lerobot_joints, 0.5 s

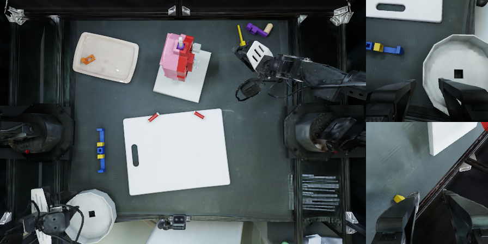R joints -45 -7 55 -43 -3 -63, 258 -194 84, 45 52 -72, 27 69 67, 33. L joints -77 -12 48 29 56 -105, -216 333 83, 6 -40 -92, -99 -17 1, 36. Camera 15 -8 701, 3 -1 -100, 0 -100 1
{"right_j1.pos": -44.7, "right_j2.pos": -7.4, "right_j3.pos": 54.5, "right_j4.pos": -42.6, "right_j5.pos": -2.9, "right_j6.pos": -63.0, "right_grip.pos": 53, "left_j1.pos": -76.8, "left_j2.pos": -11.6, "left_j3.pos": 47.5, "left_j4.pos": 29.1, "left_j5.pos": 55.6, "left_j6.pos": -104.7, "left_grip.pos": 58}

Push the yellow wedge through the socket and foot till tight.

{"right_j1.pos": -43.2, "right_j2.pos": -6.4, "right_j3.pos": 49.8, "right_j4.pos": -35.8, "right_j5.pos": 12.8, "right_j6.pos": -89.3, "right_grip.pos": 51, "left_j1.pos": -76.8, "left_j2.pos": -11.6, "left_j3.pos": 47.5, "left_j4.pos": 29.1, "left_j5.pos": 55.6, "left_j6.pos": -104.7, "left_grip.pos": 60}
